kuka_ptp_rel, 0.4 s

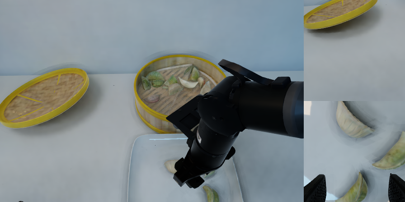R joints 42 101 -64 -4 51 5, 260 -72 74, 10 5 -99, 63 -78 3, 60. L joints -2 0 2 -2 24 5, 171 288 133, 93 -3 -37, -7 -99 -8, 99. Camera 15 8 533, 69 2 -72, -1 -100 -4

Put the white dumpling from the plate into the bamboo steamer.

R: PTP_REL {A1 -0.47, A2 6.93, A3 -11.50, A4 1.35, A5 6.79, A6 -31.88}
R: GRIP(62.0)
